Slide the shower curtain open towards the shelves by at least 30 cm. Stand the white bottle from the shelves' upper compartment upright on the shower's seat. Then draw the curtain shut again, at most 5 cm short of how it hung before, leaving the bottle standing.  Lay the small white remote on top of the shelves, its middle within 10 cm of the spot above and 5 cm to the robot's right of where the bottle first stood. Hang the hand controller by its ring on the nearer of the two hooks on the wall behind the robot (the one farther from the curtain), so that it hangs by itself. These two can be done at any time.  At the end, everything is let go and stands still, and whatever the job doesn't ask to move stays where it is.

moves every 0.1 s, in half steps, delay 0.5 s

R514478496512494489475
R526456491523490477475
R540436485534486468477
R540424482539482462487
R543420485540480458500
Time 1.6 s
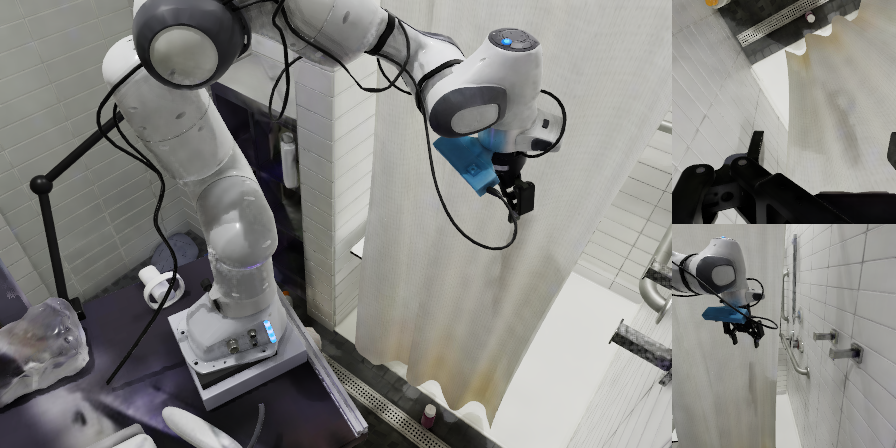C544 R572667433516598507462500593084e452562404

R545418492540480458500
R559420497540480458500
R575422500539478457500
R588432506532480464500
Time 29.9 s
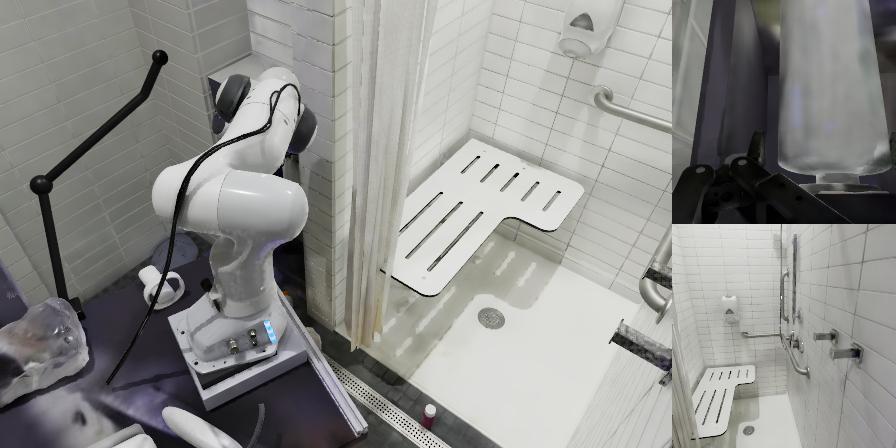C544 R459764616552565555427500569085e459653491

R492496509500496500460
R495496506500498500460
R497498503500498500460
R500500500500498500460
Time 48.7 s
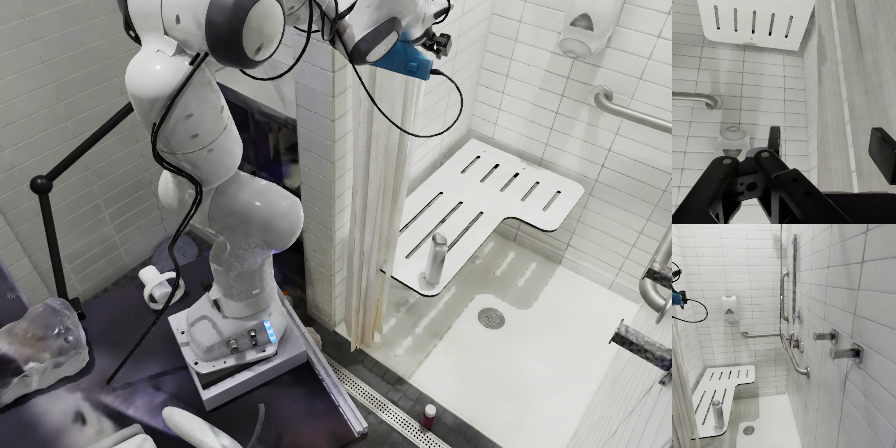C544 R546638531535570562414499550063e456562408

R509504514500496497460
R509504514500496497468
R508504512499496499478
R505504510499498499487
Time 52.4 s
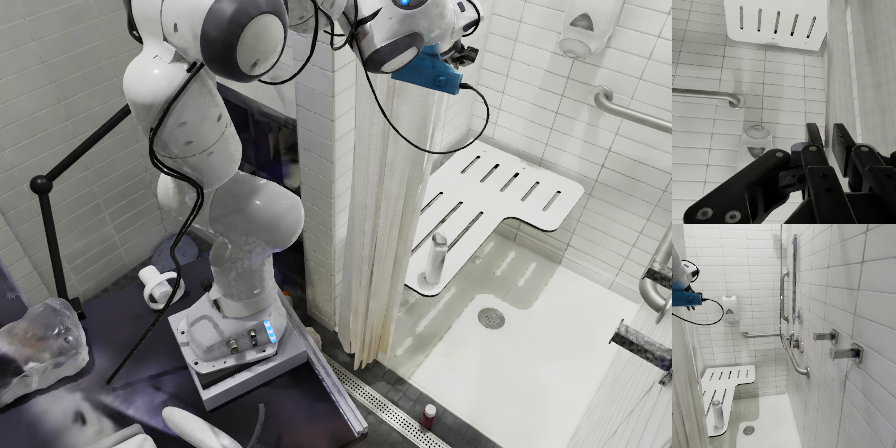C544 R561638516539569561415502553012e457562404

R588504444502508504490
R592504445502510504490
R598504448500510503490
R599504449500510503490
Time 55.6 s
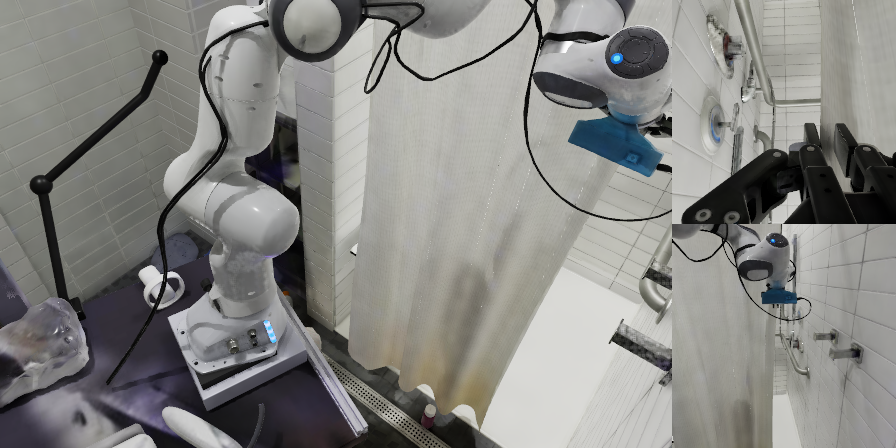C544 R635638455550570552428499570014e487571429

R527502506
R526502507
R524502506
R517502505
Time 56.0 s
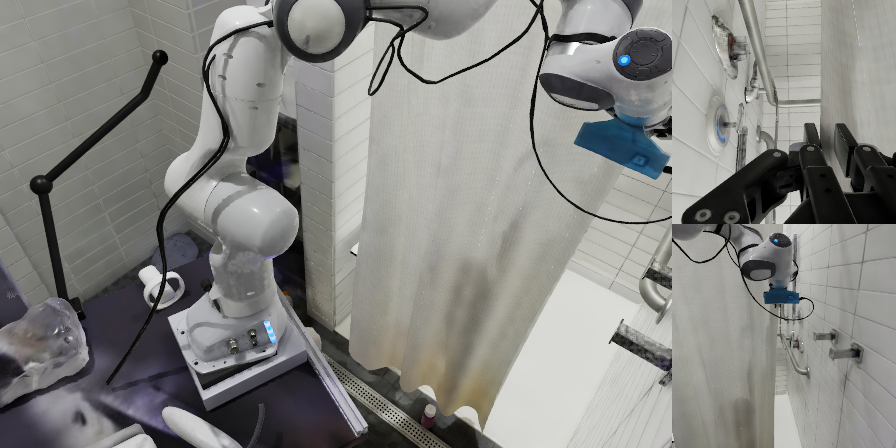C544 R637638454550570552429499570015e489572429

R510502504
hold
hold
R494502500
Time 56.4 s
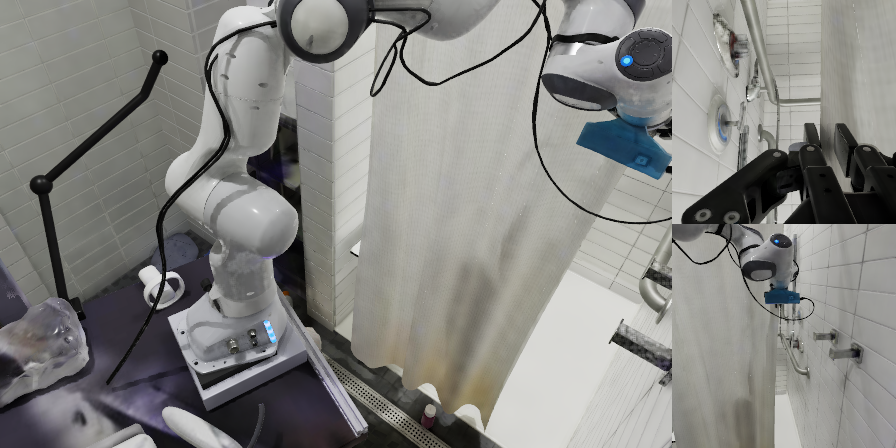C544 R638638454550569552429499570015e490573430

R494502500
R494502500
R494502500
R494502500
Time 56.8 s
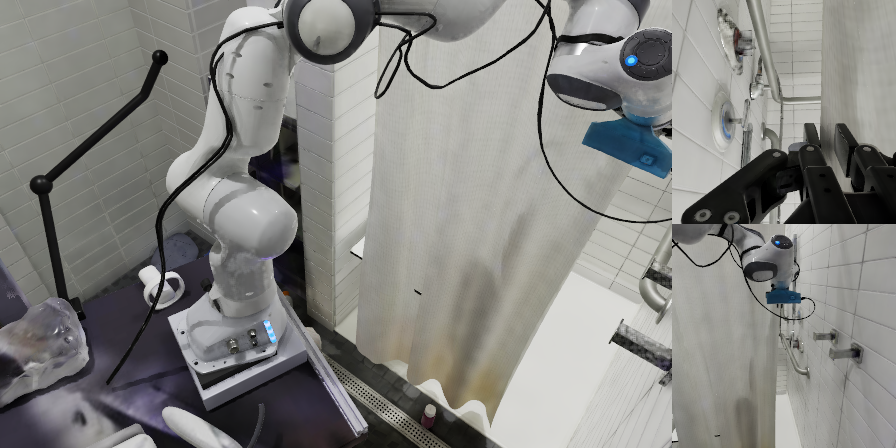C544 R641638454551569551429500571015e491574431

R494502500
R494502500
R494502500
R497500500
R500498500
R500498500499502501514
R500498500500502503513
R499498501500502503513
R499492501501502501505
R497474506
R496462507
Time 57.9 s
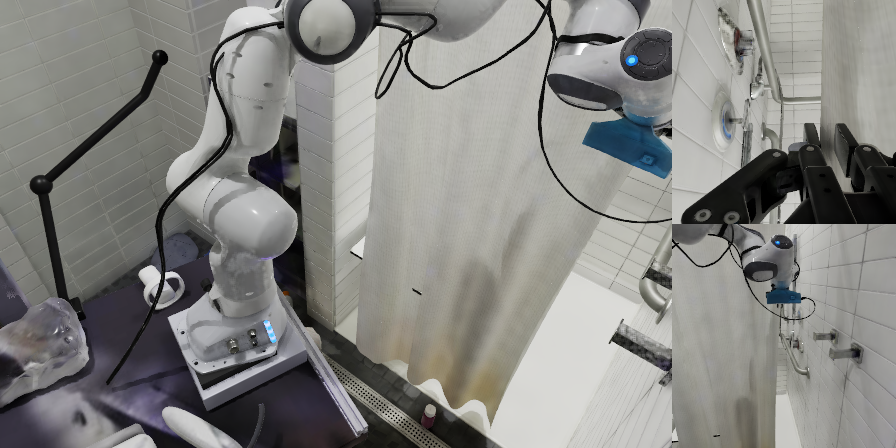C544 R641638454551569551429500571015e492575431

R496460507505500497500
R492470503
R489480501
R489490501
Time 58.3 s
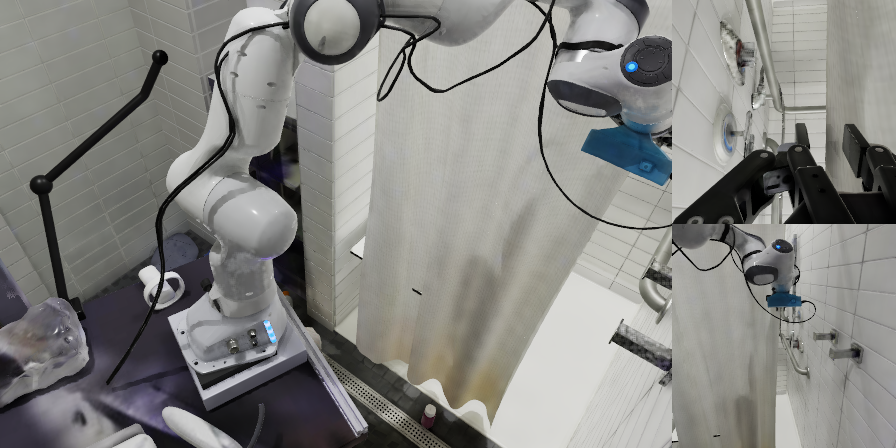C544 R641643453550571549430501571028e493576433

R489500501
R473500479500500503523
R456496456500500503523
R443484438500500503521
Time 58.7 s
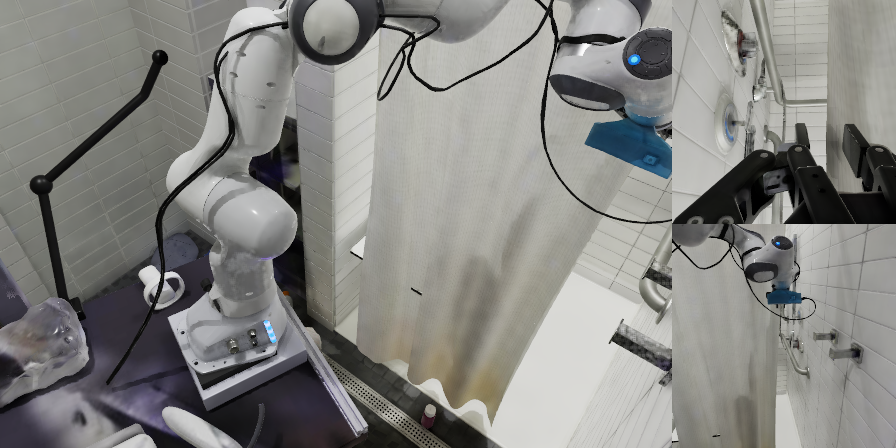C544 R642638454552570550430501571028e493575432

R449480443501500501512
R439488445505498507500
R430500446505498512500
R422512443505496518500
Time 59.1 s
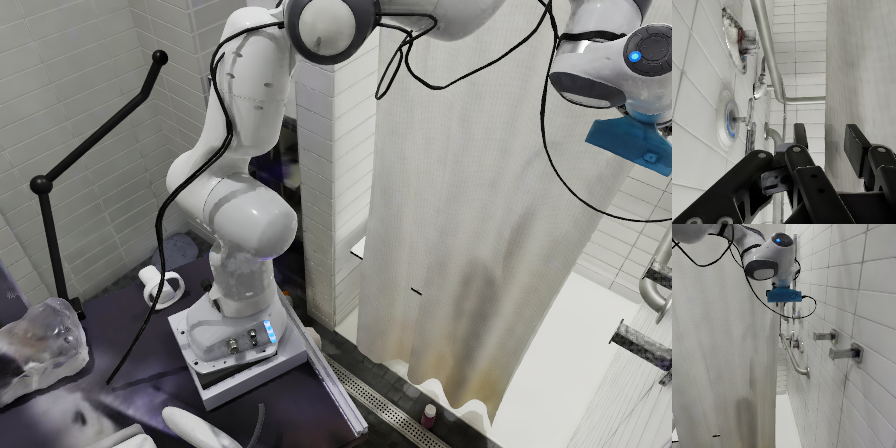C544 R641637453551570550430501571034e491574430

R438512458505496515500
R436518461507498517500
R433524461505498521500
R425532455504498525500
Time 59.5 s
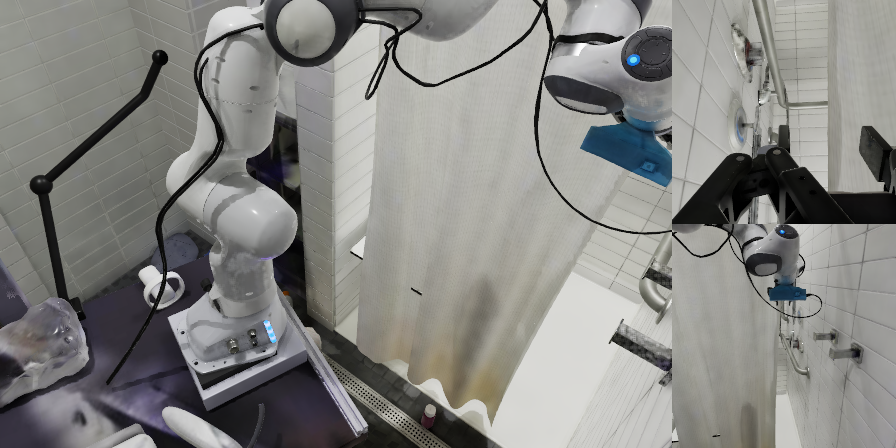C544 R635634443550571549430499572051e486570424

R440524462505498521500
R438524461505500521533
R435528458504502522533
R429534450504502525531
